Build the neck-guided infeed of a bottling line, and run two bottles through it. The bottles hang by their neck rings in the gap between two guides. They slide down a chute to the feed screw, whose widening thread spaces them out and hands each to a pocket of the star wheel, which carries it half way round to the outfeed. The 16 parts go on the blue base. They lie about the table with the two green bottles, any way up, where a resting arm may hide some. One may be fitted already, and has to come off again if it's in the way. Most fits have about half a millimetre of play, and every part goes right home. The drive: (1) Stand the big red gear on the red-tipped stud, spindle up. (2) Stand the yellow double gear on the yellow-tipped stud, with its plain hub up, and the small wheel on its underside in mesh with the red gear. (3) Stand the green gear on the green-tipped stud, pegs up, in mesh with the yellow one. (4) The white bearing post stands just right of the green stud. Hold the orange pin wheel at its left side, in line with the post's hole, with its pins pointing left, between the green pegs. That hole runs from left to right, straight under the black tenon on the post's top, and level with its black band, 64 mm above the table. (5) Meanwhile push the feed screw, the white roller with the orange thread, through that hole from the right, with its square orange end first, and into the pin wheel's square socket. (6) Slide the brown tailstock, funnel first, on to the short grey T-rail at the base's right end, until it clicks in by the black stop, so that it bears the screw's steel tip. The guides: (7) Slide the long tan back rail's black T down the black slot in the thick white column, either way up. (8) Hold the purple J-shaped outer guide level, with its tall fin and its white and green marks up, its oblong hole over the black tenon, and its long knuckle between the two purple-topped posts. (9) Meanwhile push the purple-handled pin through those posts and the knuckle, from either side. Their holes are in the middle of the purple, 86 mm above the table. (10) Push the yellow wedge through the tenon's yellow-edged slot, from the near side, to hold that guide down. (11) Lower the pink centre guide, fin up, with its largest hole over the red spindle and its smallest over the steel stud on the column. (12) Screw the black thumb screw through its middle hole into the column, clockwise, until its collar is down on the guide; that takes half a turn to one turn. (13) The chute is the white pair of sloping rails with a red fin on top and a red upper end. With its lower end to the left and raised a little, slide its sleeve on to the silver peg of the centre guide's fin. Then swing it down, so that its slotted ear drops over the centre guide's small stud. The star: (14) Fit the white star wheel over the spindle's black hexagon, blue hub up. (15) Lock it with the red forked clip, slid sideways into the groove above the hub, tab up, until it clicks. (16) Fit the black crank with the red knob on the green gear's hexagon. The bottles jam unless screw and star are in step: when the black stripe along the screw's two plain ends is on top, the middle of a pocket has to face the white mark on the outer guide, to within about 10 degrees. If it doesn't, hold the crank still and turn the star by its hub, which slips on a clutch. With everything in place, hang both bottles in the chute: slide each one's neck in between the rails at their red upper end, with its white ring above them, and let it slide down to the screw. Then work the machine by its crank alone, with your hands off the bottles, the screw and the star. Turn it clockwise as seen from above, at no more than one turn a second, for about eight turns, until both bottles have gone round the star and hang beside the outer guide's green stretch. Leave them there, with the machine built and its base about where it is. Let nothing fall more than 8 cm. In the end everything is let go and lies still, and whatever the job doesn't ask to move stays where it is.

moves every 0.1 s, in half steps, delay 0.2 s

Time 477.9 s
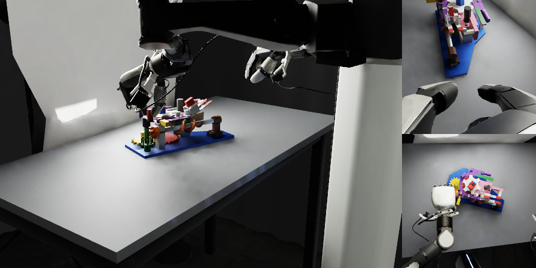C518 R539570643430567476464496593024 L460582574518594530414500551013

L454498526
L465498539
L475498546
L494498550
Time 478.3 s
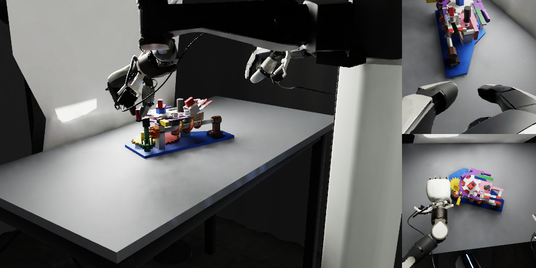C518 R539570643430567476464496593024 L453583577518594530414501550013

L509498553
L528496547
L542496542
L551498524
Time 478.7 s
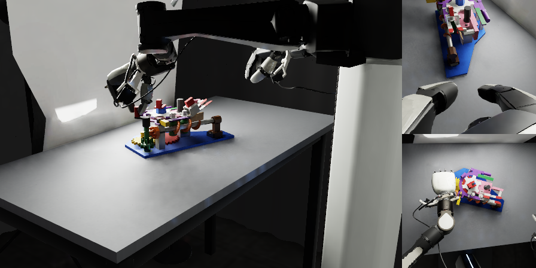C518 R539570643430567476464496593024 L452583585517594529413500550013

L558500512
L553500491
L546500474
L535500461
